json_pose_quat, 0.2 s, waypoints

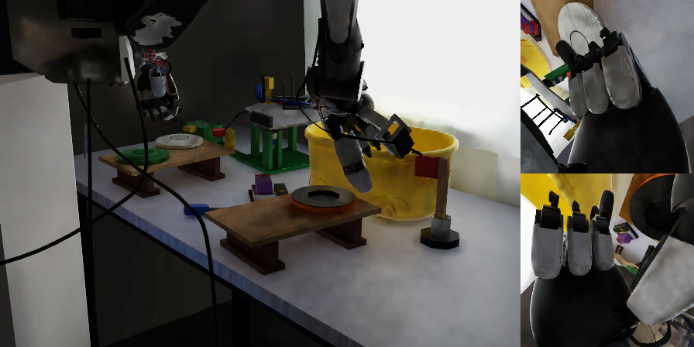R 362 -217 116, 0 0 -100, -72 -69 0, 69, tips 31 121 77, 34 27 83, 22 77 10, 38 76 -3, 52 74 -17. L 308 351 153, -7 -99 -10, 32 7 -95, 38, tips 32 -100 75, 33 -36 78, 21 -71 12, 36 -70 -1, 51 -70 -13. Camera -400 -886 438, 60 74 -30, 78 -63 0
{"right": {"position": [0.362, -0.217, 0.116], "rotation": [0.000, 0.919, -0.394, -0.001], "gripper": 0.069, "thumb": [0.031, 0.121, 0.077], "index": [0.034, 0.027, 0.083], "middle": [0.022, 0.077, 0.010], "ring": [0.038, 0.076, -0.003], "little": [0.052, 0.074, -0.017]}, "left": {"position": [0.308, 0.351, 0.153], "rotation": [0.084, 0.142, 0.727, -0.666], "gripper": 0.038, "thumb": [0.032, -0.100, 0.075], "index": [0.033, -0.036, 0.078], "middle": [0.021, -0.071, 0.012], "ring": [0.036, -0.070, -0.001], "little": [0.051, -0.070, -0.013]}}

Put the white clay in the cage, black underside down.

{"right": {"rotation": [0.000, 0.919, -0.395, -0.001], "gripper": 0.074, "thumb": [0.031, 0.120, 0.077], "index": [0.034, 0.028, 0.083]}, "left": {"position": [0.303, 0.374, 0.148], "rotation": [0.063, 0.096, 0.741, -0.661], "gripper": 0.044, "index": [0.033, -0.037, 0.077]}}
